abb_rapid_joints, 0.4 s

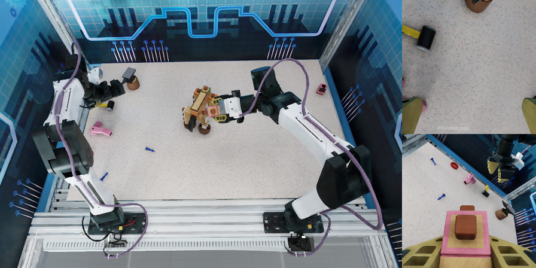R joints 22 86 71 -26 -55 -76, 301 -34 262, 7 93 -37, 80 17 58, 31. L joints 13 105 92 -53 18 -8, 438 356 165, 44 -20 -87, 23 -92 33, 92. Camera -165 -2 933, 49 1 -87, -1 -100 -2
T_ROB_R: MoveAbsJ [21.7,86.4,70.5,-25.8,-55.4,-76.0], vmax, fine, tool0;
T_ROB_R: g_MoveTo 31.0;
T_ROB_L: MoveAbsJ [12.5,105.2,92.4,-52.8,17.6,-8.2], vmax, fine, tool0;
T_ROB_L: g_MoveTo 91.9;

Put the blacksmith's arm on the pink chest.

T_ROB_R: MoveAbsJ [21.7,86.9,70.8,-28.1,-55.5,-77.2], vmax, fine, tool0;
T_ROB_R: g_MoveTo 17.4;
T_ROB_L: MoveAbsJ [16.5,113.2,99.3,-64.9,10.3,-23.6], vmax, fine, tool0;
T_ROB_L: g_MoveTo 92.6;
